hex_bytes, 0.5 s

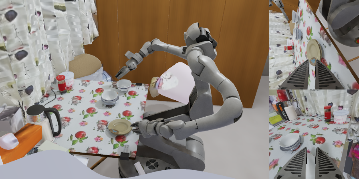R -129 1145 1852, -72 51 -47, -42 21 88, 29. L -9 1151 1270, -57 54 62, 36 84 -40, 20. Camera 1251, 0 56 83, 100 0 0

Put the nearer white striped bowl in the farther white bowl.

7838867948217FD7D5C01800800800800800800D21
